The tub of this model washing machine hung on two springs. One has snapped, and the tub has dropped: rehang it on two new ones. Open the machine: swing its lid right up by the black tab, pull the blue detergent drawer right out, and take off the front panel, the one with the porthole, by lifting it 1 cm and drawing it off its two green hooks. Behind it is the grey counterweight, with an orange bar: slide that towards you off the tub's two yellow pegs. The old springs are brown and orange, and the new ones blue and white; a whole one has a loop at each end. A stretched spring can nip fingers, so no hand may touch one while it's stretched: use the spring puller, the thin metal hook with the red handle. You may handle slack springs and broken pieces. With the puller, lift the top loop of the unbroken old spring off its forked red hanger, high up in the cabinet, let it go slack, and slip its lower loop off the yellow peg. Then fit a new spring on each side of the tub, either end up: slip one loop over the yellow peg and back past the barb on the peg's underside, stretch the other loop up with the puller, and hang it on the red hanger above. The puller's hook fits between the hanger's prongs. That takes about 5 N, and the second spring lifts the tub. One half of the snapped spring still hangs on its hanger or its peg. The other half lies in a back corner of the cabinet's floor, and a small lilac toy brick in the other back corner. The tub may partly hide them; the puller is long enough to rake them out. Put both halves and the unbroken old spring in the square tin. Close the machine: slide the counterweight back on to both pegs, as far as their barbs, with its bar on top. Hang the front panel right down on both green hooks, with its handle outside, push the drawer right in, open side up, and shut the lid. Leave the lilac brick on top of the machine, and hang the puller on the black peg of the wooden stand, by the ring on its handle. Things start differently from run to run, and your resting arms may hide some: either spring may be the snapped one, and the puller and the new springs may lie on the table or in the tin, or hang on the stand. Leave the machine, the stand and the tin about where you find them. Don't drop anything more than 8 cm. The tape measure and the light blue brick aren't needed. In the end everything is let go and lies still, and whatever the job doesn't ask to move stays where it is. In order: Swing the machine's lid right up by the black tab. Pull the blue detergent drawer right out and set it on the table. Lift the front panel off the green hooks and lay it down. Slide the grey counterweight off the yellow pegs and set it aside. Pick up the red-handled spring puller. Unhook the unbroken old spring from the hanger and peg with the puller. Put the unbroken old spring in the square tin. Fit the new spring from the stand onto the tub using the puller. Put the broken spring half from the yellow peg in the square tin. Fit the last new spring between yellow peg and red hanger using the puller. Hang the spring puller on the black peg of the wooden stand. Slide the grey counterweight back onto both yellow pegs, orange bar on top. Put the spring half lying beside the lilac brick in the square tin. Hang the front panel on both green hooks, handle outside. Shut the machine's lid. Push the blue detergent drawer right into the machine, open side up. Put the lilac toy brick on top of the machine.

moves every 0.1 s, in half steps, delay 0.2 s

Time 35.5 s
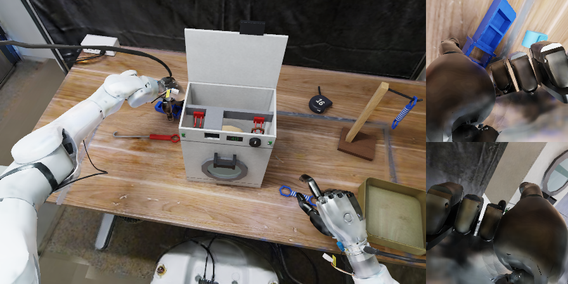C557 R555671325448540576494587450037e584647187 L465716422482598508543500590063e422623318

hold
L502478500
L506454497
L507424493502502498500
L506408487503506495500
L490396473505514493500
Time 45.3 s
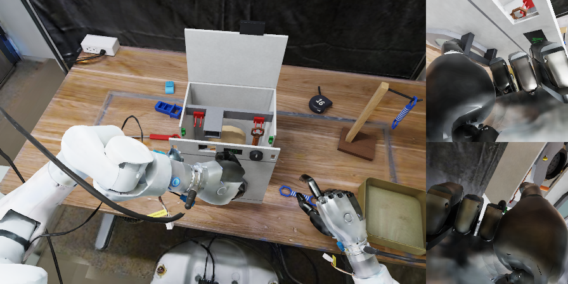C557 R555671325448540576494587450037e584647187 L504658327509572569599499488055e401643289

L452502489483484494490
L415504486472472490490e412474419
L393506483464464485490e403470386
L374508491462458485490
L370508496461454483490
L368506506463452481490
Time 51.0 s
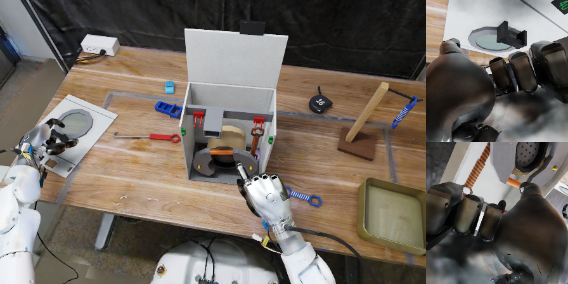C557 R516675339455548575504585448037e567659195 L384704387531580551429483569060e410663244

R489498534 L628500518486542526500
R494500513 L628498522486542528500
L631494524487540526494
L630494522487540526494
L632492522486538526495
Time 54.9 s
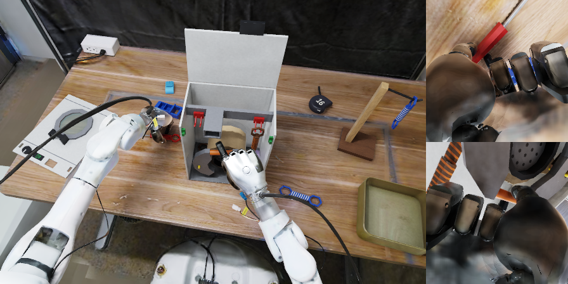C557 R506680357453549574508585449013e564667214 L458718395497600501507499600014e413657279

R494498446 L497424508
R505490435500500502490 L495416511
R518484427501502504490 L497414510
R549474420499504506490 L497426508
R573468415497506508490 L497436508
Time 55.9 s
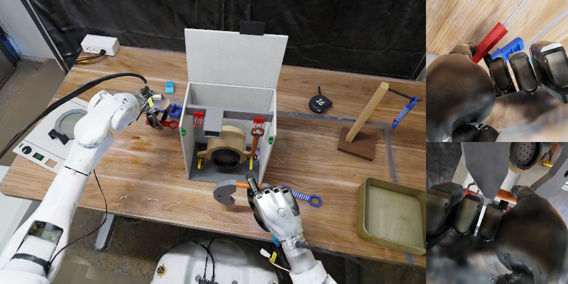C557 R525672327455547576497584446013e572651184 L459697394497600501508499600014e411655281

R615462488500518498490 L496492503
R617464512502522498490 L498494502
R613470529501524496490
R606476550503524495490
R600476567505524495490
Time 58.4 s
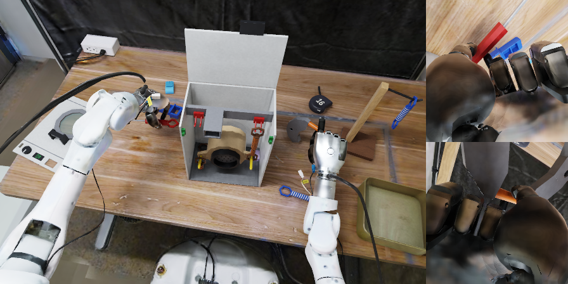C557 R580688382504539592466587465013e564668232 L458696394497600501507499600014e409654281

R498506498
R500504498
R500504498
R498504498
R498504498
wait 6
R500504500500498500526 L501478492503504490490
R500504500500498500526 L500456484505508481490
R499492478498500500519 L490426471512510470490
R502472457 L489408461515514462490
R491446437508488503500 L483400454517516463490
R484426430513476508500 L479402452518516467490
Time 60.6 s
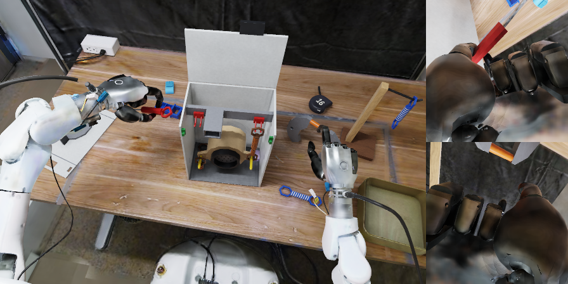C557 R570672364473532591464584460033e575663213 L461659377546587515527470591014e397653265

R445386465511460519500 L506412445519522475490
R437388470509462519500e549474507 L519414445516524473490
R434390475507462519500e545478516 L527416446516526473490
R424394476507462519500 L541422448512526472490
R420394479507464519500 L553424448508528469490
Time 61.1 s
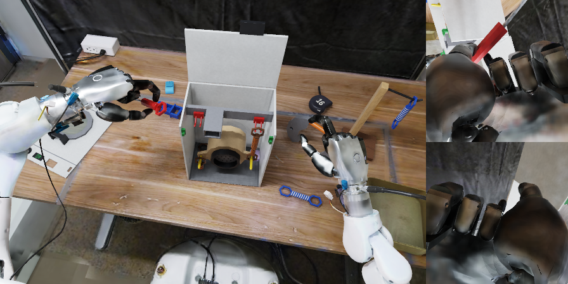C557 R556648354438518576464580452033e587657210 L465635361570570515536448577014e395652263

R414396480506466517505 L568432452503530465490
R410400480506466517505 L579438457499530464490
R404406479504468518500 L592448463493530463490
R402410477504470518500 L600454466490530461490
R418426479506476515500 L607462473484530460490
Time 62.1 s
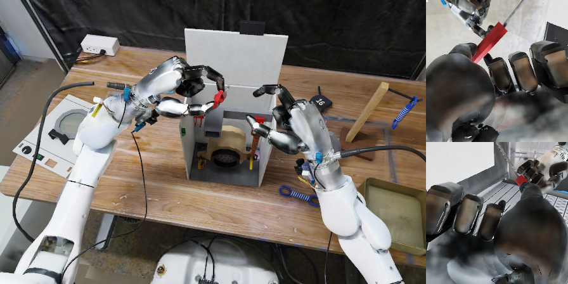C557 R520616345408496539470571436037e590658223 L504607343595514473529431567014e418660275

R504484501
R504486501
R504488499
R502492500
R502494500
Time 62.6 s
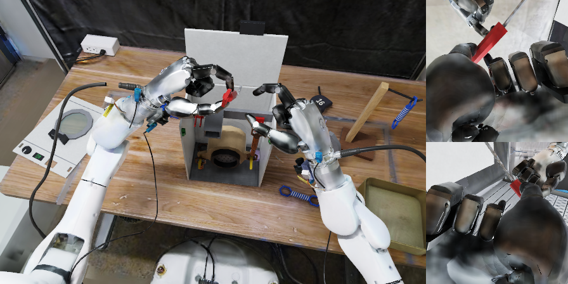C557 R520615345408495539469571437037e590658224 L507606343595510470528431567014e422661277

hold
hold
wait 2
R485500506
R472498514502502500500
R460498516
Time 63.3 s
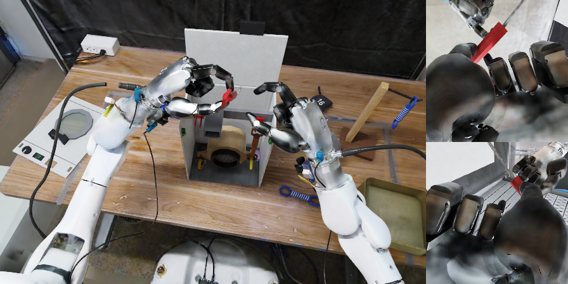C557 R520614345408495540469572438037e590658224 L507606343595510470528431567014e422661277

R456496516502502502500
R456496516500504502500
R458496514
R475498506
R488500502
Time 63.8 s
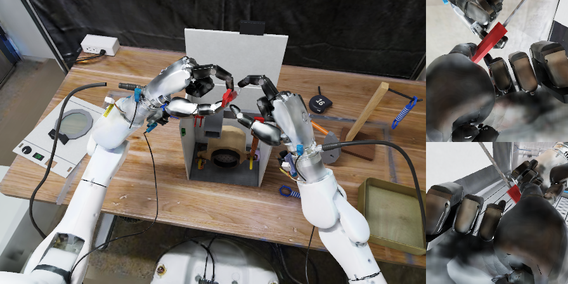C557 R512614350410494543466572440037e585662228 L507607343595510470528431567014e422661277

R496502501
R496504501
R498504500500500500462
R498504500500500500462
R498504500500500500487
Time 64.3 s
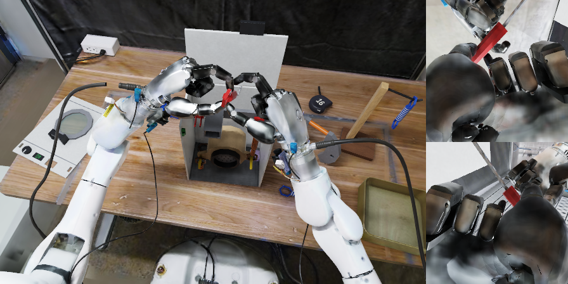C557 R510613350410493543466572440026e583663229 L507607343595510470528431567014e422661277

R498502500500500500487
R500502500500500500487
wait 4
L500498500500500500528
L500498500500500500528
L500500498500500500521
L500500500
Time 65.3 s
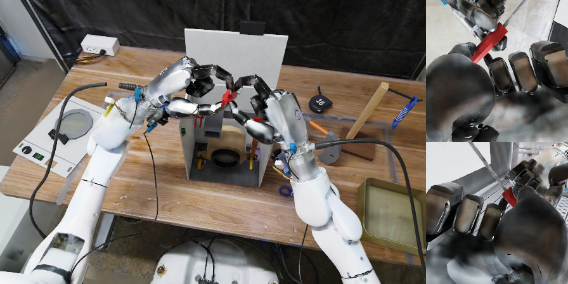C557 R510613350410493543466572440016e583663229 L507607343595510470528431567025e422661277

hold
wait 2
L498500500503494508500
L498498500508488513500
L490494499515480522500
L488494498520474527500
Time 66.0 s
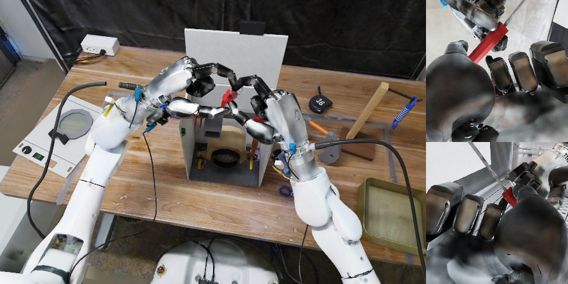C557 R510614351410493543466572440016e583663229 L507607343595514472529431567037e421661276

L485490496522472529500
L485488496523472531500
L487490496518478526500
L491492495515484518500
L496500499507492509500
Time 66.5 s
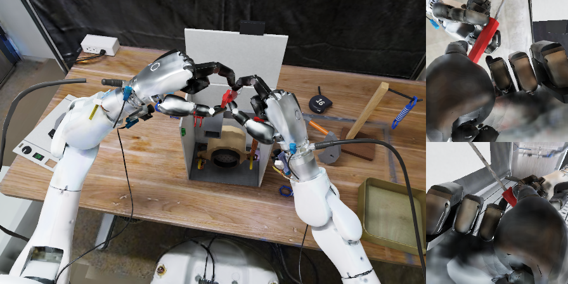C557 R510613350410493543466572440016e583663229 L505606343592539497532428562037e414661271

hold
hold
hold
L510508501
L520516501504500497500
L518510499
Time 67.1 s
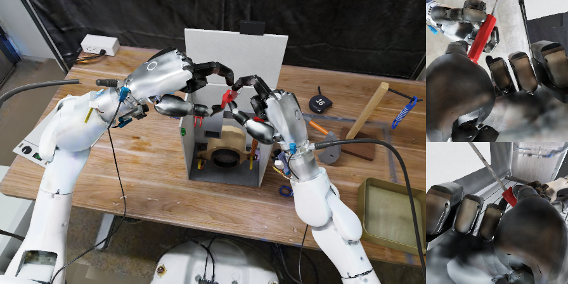C557 R510613350410493543466572440016e583663229 L505606343589545504534428560037e413661270

L508504499
hold
hold
L502500500500500500461
L502500500500500500461
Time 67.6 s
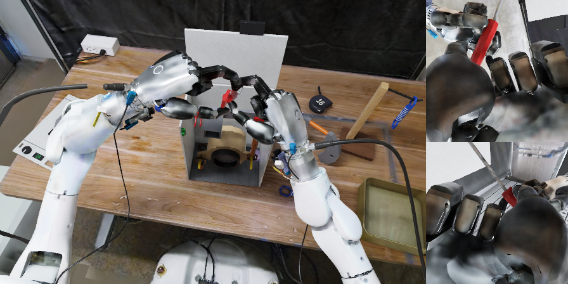C557 R510613350410493543466572440016e583663229 L507607343590544505533426559037e414661270

L500500500500500500487
L500500500500500500487
L500500500500500500487
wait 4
R500500500500500500525
R500500500500500500525
R500500500500500500519
hold
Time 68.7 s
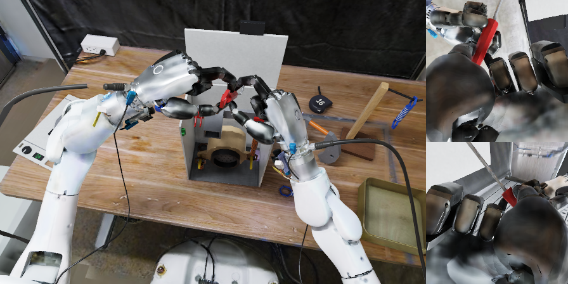C557 R509613350410493543466572440025e583663229 L507607343590543505533426559015e414661270

hold
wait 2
R521502491
R542504480
R568512466498502498500
R581520456494500499500
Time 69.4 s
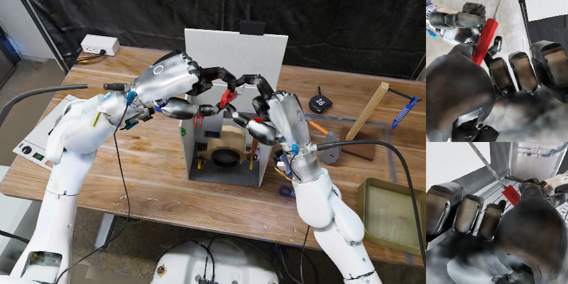C557 R512613349410493542466572440035e584661227 L507607343590543505533426559015e415662269

R585540442486500500500 L503500477494496497490
R581556432480500499500 L506498455489490493490
R575570427480498499500 L508510416481484493490
R571576429482498499500 L509522394473480492490
R568588436483498496500 L522538428460482500490
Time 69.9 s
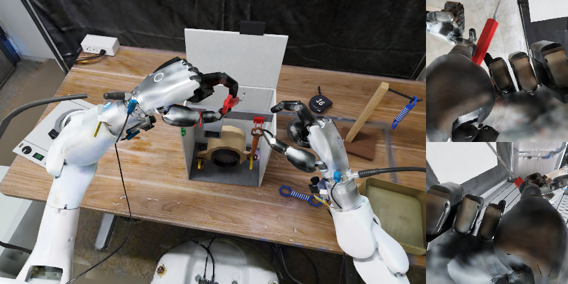C557 R530620335409495541466566433035e593653211 L508607338591542507528429565015e416664261

R564596439487496496500 L535548477447486509490
R553604446493496493500 L547534518443488510490
R544610455497498492500 L555508531445490508490
R534590469497504494500 L560490540446492504490
R529568480496508499500 L564476539450492501490
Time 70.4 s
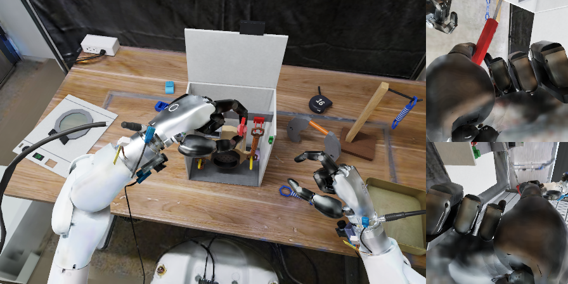C557 R543641319407502537472561426035e596645198 L515618332587549503517464592015e425667243

R516532488 L556474541462496501490
R510514497 L548472538476500499490
R504502499 L527484547488498500490
L515492546
L506498529e488490530
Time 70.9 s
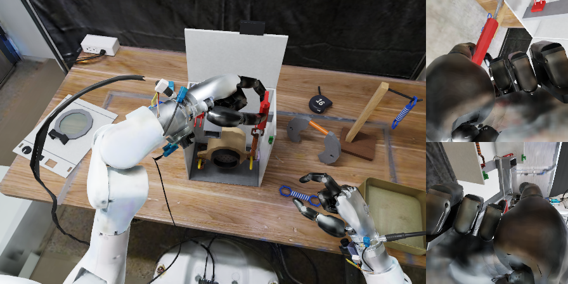C557 R547652315408504540470561426035e593647196 L526616343586550491511499599015e439666267

Re508494501 L500498514e484494518
Re508494501 L499500504
hold
hold
hold
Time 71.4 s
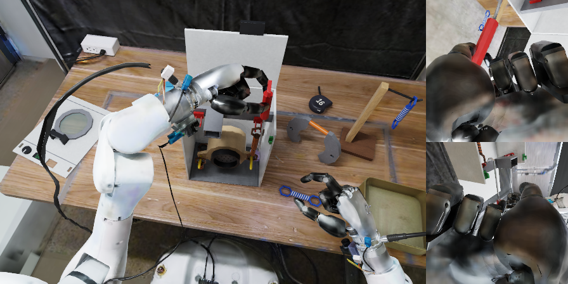C557 R548652315409504540470561426035e594646196 L527615348586550491511500599015e439664274

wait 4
L502498516501494504490
L505496534499490508490
L507496537501494506490
L509496535
L505500538e490488528
L502500540e488488528
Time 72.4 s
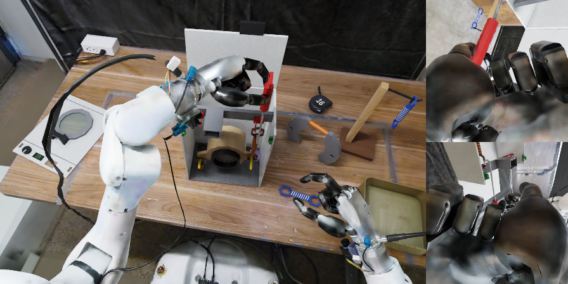C557 R548652315408504540470561426035e594646196 L528615354585553494507500600015e440663278

L496500527
L497500510
L498490502
L498480502
L498474502
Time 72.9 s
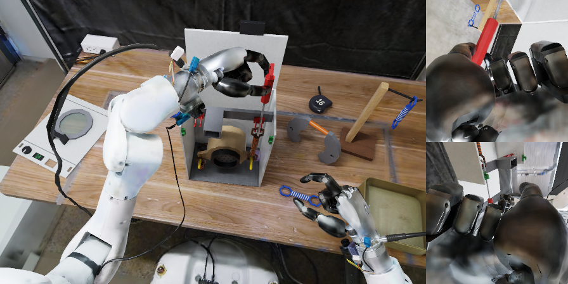C557 R548652315408504540470561426035e594646196 L529615359585553495506500600015e439661283

L500470500
L500470498
L502470498e486480532
L500478500e485486524
L498482500
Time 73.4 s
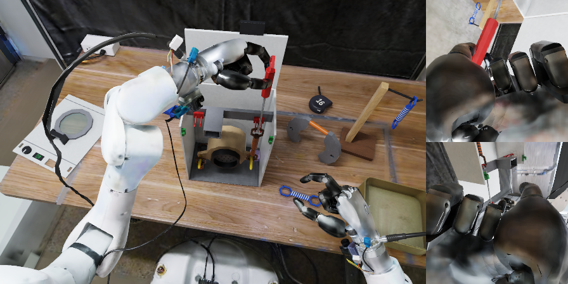C557 R548652315408504540470561426035e594646196 L529610359584553493507502600015e439658287

L498488486
L496488472
L497490462
L497492462
L497508476e474506489
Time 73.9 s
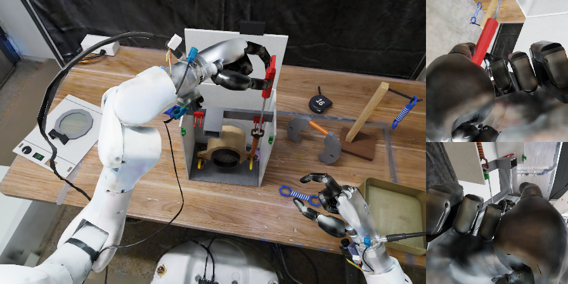C557 R548652315408504540470561426035e594646196 L528609357584554494506501600015e436657289

L499524490e473510480
L496536503
L498538502
L497540508
L497540510
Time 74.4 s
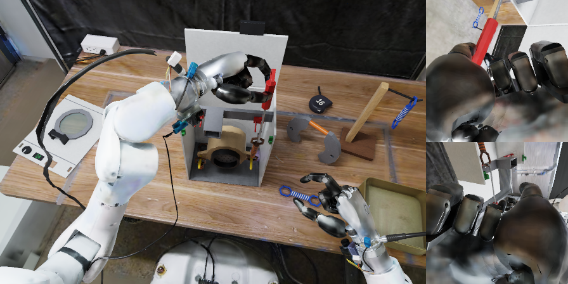C557 R548652315408504540470561426035e594646196 L528614353584553494507500600015e432660284

L496540513
L496538513
L495522509
L497512505
L496502488
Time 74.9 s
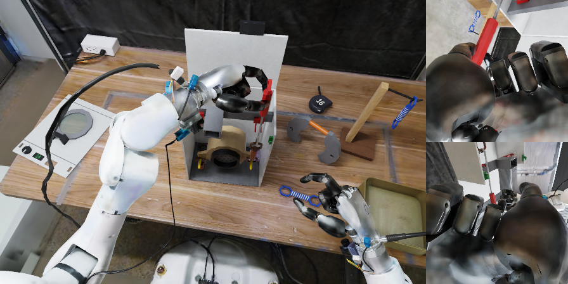C557 R548652315408504540470561426035e594646196 L528622355585553495507499600015e431663276

L495502477
L495500466
L497502462
L496502460
L496502460
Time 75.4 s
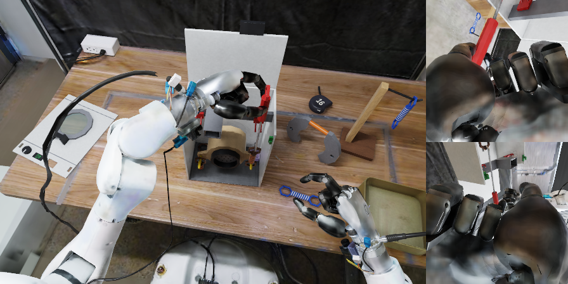C557 R548652315408504540470561426035e594646196 L527623351585553495506500600015e430664273

L497502462
L497502464
L499502478
L501502490
hold
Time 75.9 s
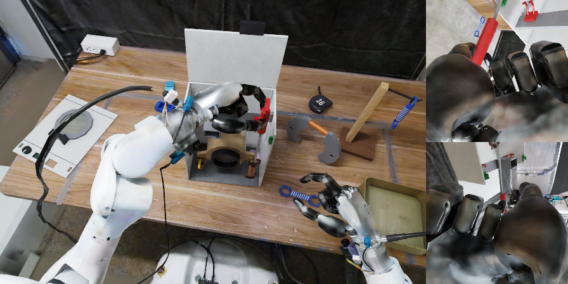C557 R548652315408504540470561426036e594646196 L526623343585553495506500600015e428665268

hold
hold
hold
hold
hold
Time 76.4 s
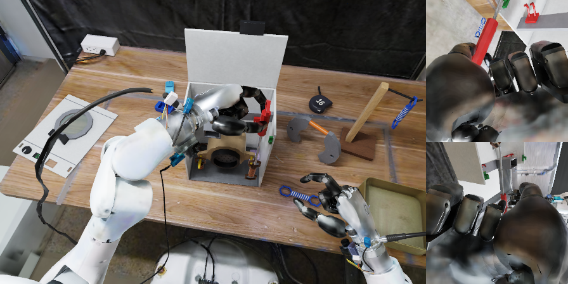C557 R548652315408504540470561426036e594646196 L527623342585553495506500600015e428665268

hold
hold
hold
hold
hold
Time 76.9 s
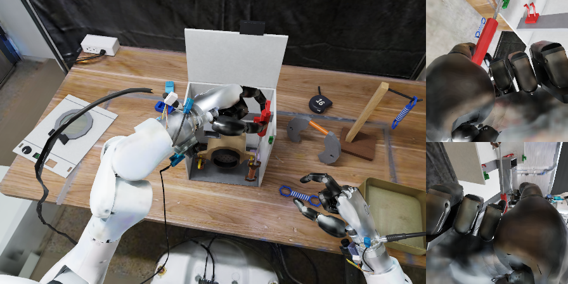C557 R548652315408504540470561426036e594646196 L527623342585553495506500600015e428666268

hold
hold
hold
hold
hold
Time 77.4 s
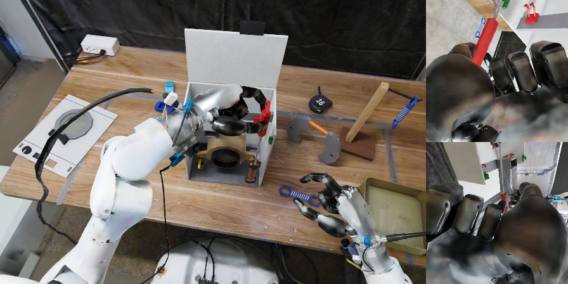C557 R548652315408504540470561426036e594646196 L527623342585553495506500600015e428666268

hold
hold
hold
hold
hold
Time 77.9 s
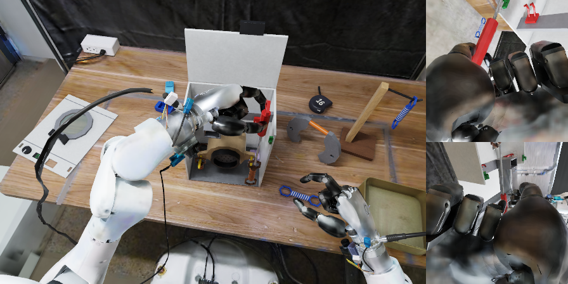C557 R548652315408504540470561426036e594646196 L527623342585553495506500600015e428666268

hold
hold
hold
hold
hold
